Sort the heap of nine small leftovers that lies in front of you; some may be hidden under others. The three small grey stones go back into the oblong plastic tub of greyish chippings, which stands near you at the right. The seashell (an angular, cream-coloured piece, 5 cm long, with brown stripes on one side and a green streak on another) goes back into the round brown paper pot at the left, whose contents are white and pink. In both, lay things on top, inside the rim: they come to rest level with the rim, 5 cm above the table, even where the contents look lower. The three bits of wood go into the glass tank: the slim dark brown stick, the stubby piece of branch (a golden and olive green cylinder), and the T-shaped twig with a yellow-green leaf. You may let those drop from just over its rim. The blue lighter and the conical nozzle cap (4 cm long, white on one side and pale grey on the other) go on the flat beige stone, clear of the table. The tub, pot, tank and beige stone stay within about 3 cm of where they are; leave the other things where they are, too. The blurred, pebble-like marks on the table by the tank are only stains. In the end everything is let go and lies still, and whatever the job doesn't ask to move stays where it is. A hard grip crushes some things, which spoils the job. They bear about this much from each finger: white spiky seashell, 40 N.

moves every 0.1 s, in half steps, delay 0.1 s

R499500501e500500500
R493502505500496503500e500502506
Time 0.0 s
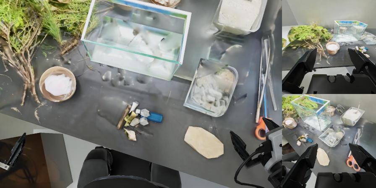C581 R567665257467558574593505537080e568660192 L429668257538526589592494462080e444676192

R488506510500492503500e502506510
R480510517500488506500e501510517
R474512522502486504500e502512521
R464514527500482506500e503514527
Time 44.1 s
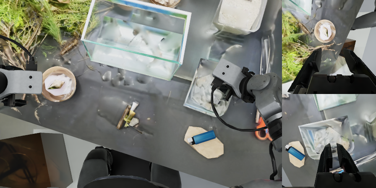C581 R561693286471593522553497585015e576630234 L437675279523597504501504400054e419630230

R511502497
R510500498
R507500498
R504500498
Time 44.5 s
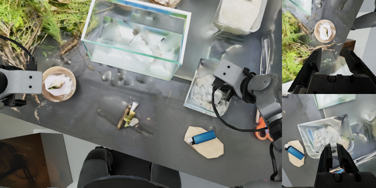C581 R562693286472593522554496584015e576630234 L437675279523597504501504400054e419630230

hold
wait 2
R500510500
R500520500
R499522501
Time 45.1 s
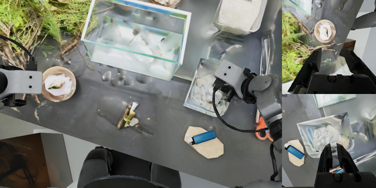C581 R562694285473594521554497584014e576630234 L437675279523597504501504400054e419630230

R494518503
R496512502500500500514
R497508500500500500510
R497504500500500500506
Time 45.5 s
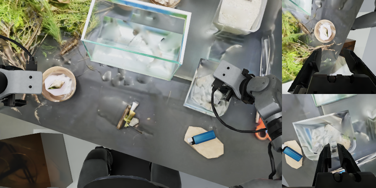C581 R562696286473594522555496584021e576631235 L437675279523597504501504400054e419630230

R496504499
R496504499
R494504497
R496478499
R496454499
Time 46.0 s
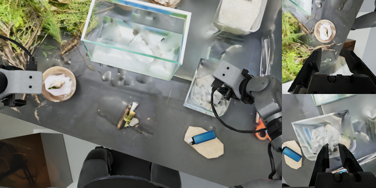C581 R562696286473594522555496584024e576631234 L437675279523597504501504400054e419630230

R471422482496484502531
R442408466494468500531
R431404448494458495519
R440410438494456486500
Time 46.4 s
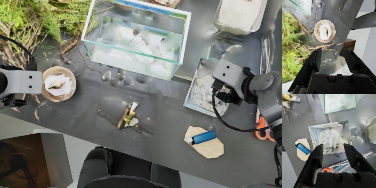C581 R559685284471594519548497587051e576626232 L437675279523597504501504400054e419630230

R457416431496460478500
R468420428499464472500
R484450450500478479500
R493480478499490489500
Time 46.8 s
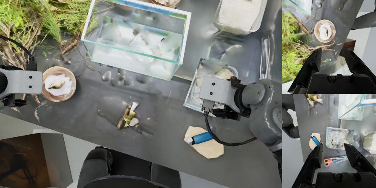C581 R549668271479597510523495597054e576618226 L437675279523597504501504400054e419630230

R500498497
hold
hold
R500498503
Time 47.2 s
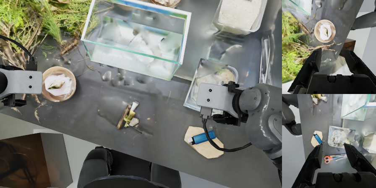C581 R549667269481598509520495598054e576617225 L437675279523597504501504400054e419630230

hold
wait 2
R497502503500498500500e500500503
R489508506500492500500e499504513
R476520511499484499500e496510529
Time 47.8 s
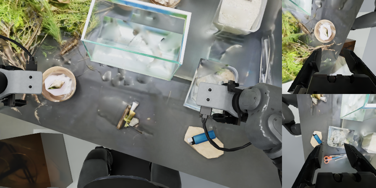C581 R548667270482598509519494598054e576618227 L437675279523597504501504400054e419630230

R462532514496474496500e492516544
R453540516494466495500e486522557
R443546515494460495500e479524565
R433552514495454493500e472528569
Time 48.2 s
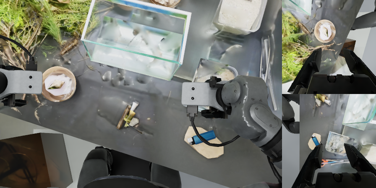C581 R541672273482598504502496600054e574621235 L437675279523597504501504400054e419630230

R421556509497448492500e461530575
R414556505500442492500e451532574
R412556498501440493500e444532571
R410554491502440491500e436532564
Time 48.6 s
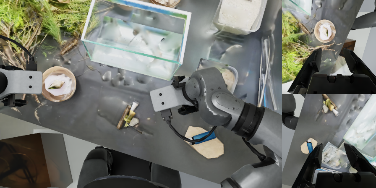C581 R528680274485599497474499597054e568626247 L437675279523597504501504400054e419630230

R410550483504440493500e432532557
R414546476505440491500e430530547
R424540474507444493500e434524537
R434534472507450495500e439520528
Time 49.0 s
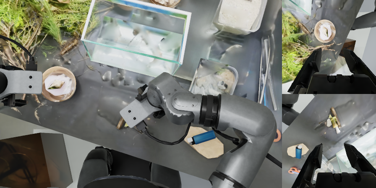C581 R509691270491599493438500578054e555633258 L437675279523597504501504400054e419630230

R445528474506458497500e450516519
R459520476506468497500e461512513
R475512486504478498500e473506508
R490504493503490500500e489500503
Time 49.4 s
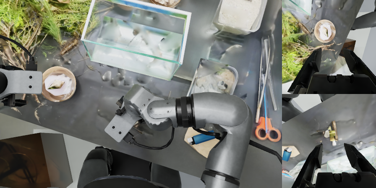C581 R500695266494600494422499563054e546636261 L437675279523597504501504400054e419630230

R497502497
hold
R498500496
R498498496
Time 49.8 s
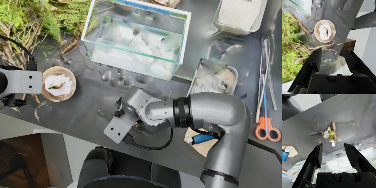C581 R499696266494600495420498560054e545636261 L437675279523597504501504400054e419630230

R498498496
R498498496
R498500496
hold
hold
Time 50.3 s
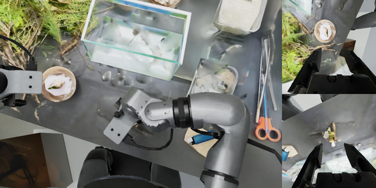C581 R499696266494600495420498560054e545636262 L437675279523597504501504400054e419630230

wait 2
R503510500499498499495
R501520501500496500495
R503528503500494500490
R504530504500496500490
R503530503501498499490
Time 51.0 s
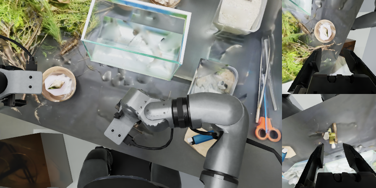C581 R499698265494600494418499558048e544637262 L437675279523597504501504400054e419630230

R501532501501498499490
R501532501500500500492
R501532501
R501526501
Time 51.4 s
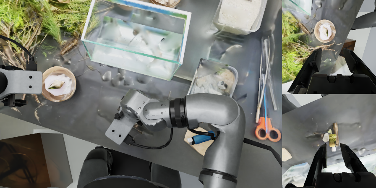C581 R499703265495600494417499556034e544640261 L437675279523597504501504400054e419630230

R500522500
R501516501
R503512500
R503508500501500499495
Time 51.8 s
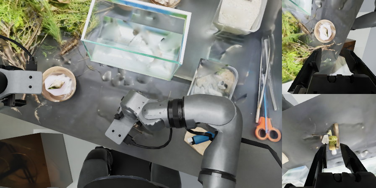C581 R499706265494600494418498557033e543642261 L437675279523597504501504400054e419630230

R503506500501500499495
R503506500500500500490
R503504500500500500490
R503504500500502500490
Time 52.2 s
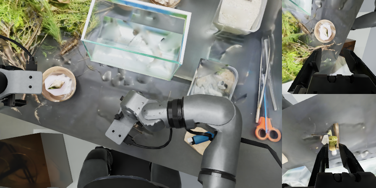C581 R499707265494600495417498556024e543642261 L437675279523597504501504400054e419630230

R501502501500502500490
R501502501499502499490
R501502501499500499491
R501502501500502500495
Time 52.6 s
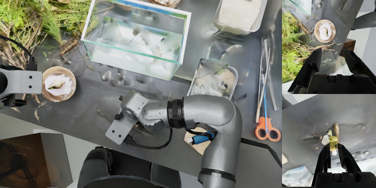C581 R499707265494600495417498556020e543642261 L437675279523597504501504400054e419630230

R501502499500500500495
R501458499500500500495
R501416499500500500505
R500394524502510510500
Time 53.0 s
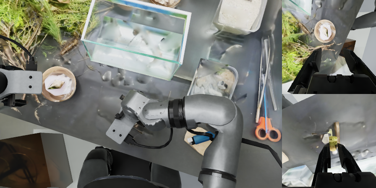C581 R499706266495600495417499556020e543642261 L437675279523597504501504400054e419630230

R495400547505520521500
R507406566510526525500
R510400572513526528500
R522394571517526526500
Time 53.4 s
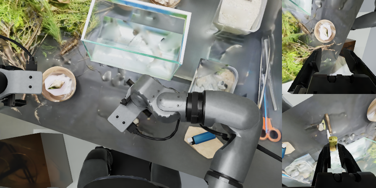C581 R502688275486599501426488566020e551632259 L437675279523597504501504400054e419630230

R527392568518524527500
R537388563521522525500
R544384559522522523500
R524418536515514516500
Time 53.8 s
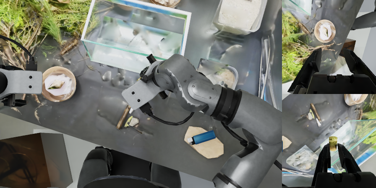C581 R509671287474595516441472575020e559626255 L437675279523597504501504400054e419630230

R505456515508504510500
R490484502
R493488502
R493488502
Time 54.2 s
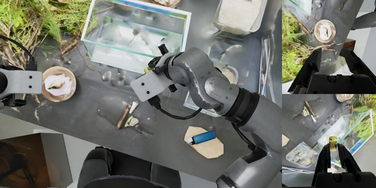C581 R512665290471593521445466576020e562623252 L437675279523597504501504400054e419630230

R493488502
R494490500
R497494500
hold
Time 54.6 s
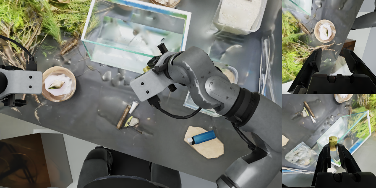C581 R511663290470593521445465576020e562623252 L437675279523597504501504400054e419630230

hold
hold
R500498508499508504500e499504501
R504496531491530516500e495512506
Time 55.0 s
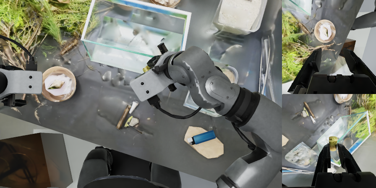C581 R511663290470593521445465576020e562623252 L437675279523597504501504400054e419630230

R511496559480558531500e489524515
R523502575469578542500e485534516
R533508573463586547500e485538516
R535514559461580543500e486534512
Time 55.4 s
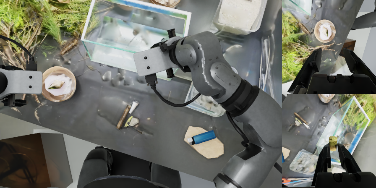C581 R512663298462590521472467590020e560626254 L437675279523597504501504400054e419630230

R526514537470558530500e490524508
R516508518484530515500e496512504
R509504505495512506500
R503504500
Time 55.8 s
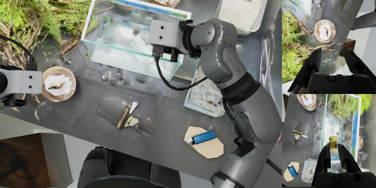C581 R516665306452585521513483598020e558631256 L437675279523597504501504400054e419630230

R503504497
R501504499
R501504499
R503504500
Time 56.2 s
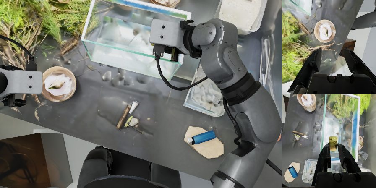C581 R516665306452585521514483598020e558631256 L437675279523597504501504400054e419630230

hold
hold
hold
hold
R501500499500500500536
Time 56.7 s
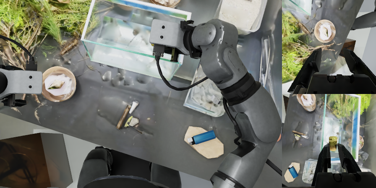C581 R516665306452585521514484598020e558631256 L437675279523597504501504400054e419630230

R501500499500500500536
R500500500500500500524
R500500500500500500506
hold
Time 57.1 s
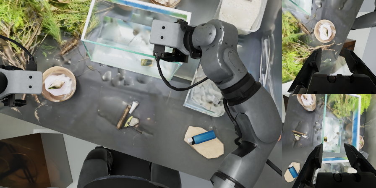C581 R516665306452585521514484598054e558631256 L437675279523597504501504400054e419630230

hold
hold
R476464481507486498500
R453428463515472495500
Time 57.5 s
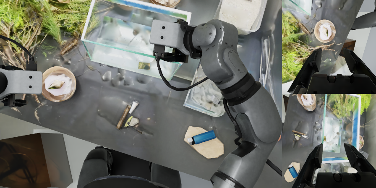C581 R516665305452585521513483598054e558631256 L437675279523597504501504400054e419630230

R441402443524464495500
R442400436527464495500
R453408430528466493500
R456410427531468493500
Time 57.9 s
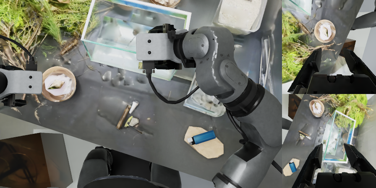C581 R507649297451584523493469595054e559624255 L437675279523597504501504400054e419630230

R474444452520480496500
R488476475508490500500
R498496496
hold
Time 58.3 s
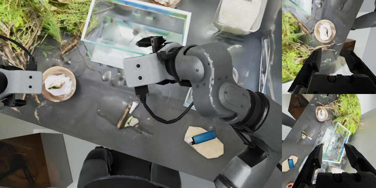C581 R503640289450582527481459589054e559619253 L437675279523597504501504400054e419630230

hold
hold
R499514504498498496500e496504504
R495552509498492485500e488516513
R491606510494480468500e477532525
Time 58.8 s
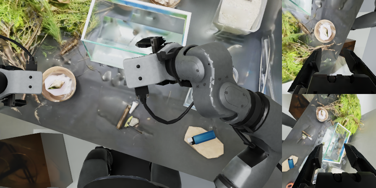C581 R502641289450583525480460590054e558620254 L437675279523597504501504400054e419630230

R489656503495466452500e466550531
R492688485493450442500e460562532
R498702460494438438500e456570528
R506696440493428439500e454570521
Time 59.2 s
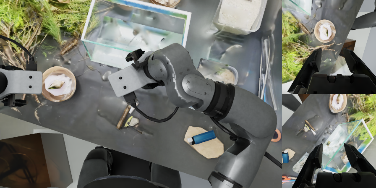C581 R500668287469595511452475584054e553629258 L437675279523597504501504400054e419630230

R512674430493426445500e458566513
R517636434494434456500e465554506
R515588451497452470500e477536501
R510540477499474486500e490516499
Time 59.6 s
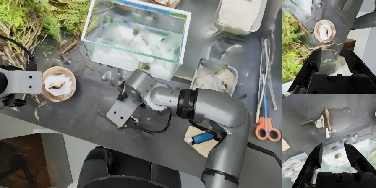C581 R501696275495600498419497558054e546639261 L437675279523597504501504400054e419630230

R504514493501490496500
R500504497
hold
hold
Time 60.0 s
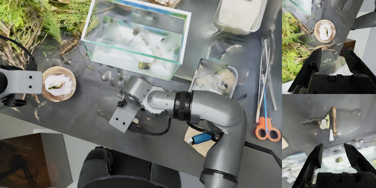C581 R502699274499600498415500553054e545641261 L437675279523597504501504400054e419630230

hold
hold
hold
hold
hold
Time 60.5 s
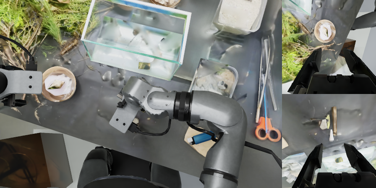C581 R502699274499600498415500552054e545641261 L437675279523597504501504400054e419630230

hold
R503510500500498500495
R504520501500494500495
R504526504501492499490
R506526505501492499490
R504526504500496500490
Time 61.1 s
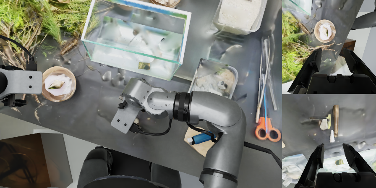C581 R502703274499600499413500550045e545643260 L437675279523597504501504400054e419630230

R503528503500498500490
R500528503500498500490
R500528503501498499491
R503524503501500499494
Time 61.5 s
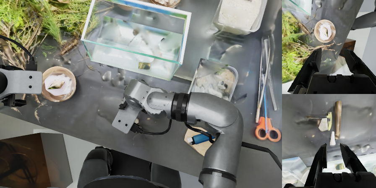C581 R503707274499600498412500548031e545645260 L437675279523597504501504400054e419630230

R503520503
R503514503
R501508501
R501504501499500499495
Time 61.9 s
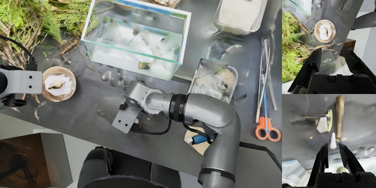C581 R503711274500600499413500549027e544647260 L437675279523597504501504400054e419630230

R500502500499500499495
R500500500499500499490
R501500499500500500490
R503500500500500500490
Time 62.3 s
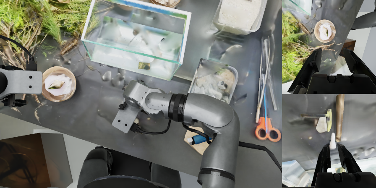C581 R503711274500600499413500548018e544647260 L437675279523597504501504400054e419630230

R501500499500500500492
R503500500500500500493
R503500500500500500495
R500500500500500500505
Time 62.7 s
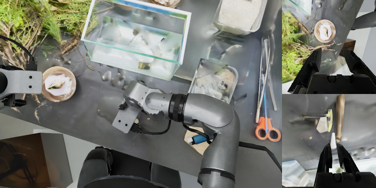C581 R503711274500600499412500548015e544646260 L437675279523597504501504400054e419630230

R500456500
R500414500
R520388481506498517500
R541392458513496531500
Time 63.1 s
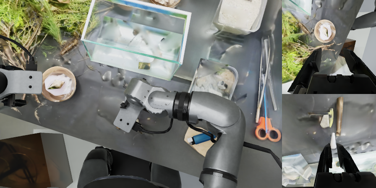C581 R504705275501600500412501548015e545643260 L437675279523597504501504400054e419630230

R534430463510494525500e585454463
R496468472505490515500e530476484
R484492488500494506500
R496500496
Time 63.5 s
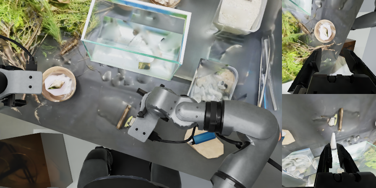C581 R510692270488599505412487546015e559635255 L437675279523597504501504400054e419630230

hold
hold
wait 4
R507502501500502500500e506498497
R525508499499508499500e515496489
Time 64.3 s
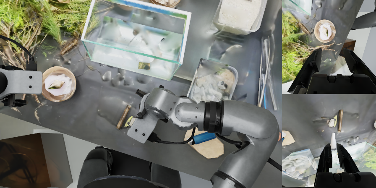C581 R509692270488599505412487546015e559635255 L437675279523597504501504400054e419630230

R551516495496516496500e530490479
R577526486494526495500e542486465
R598536476490534493500e552482452
R613538462488540492500e557478441
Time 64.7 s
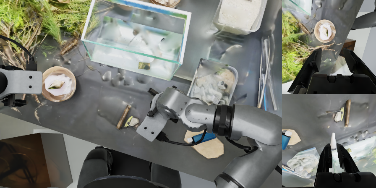C581 R519694270491599506418489556015e564633251 L437675279523597504501504400054e419630230

R621538448487546494500e555474431
R621534432487550494500e550470421
R615530421486552495500e543468417
R605524412487552496500e532468418
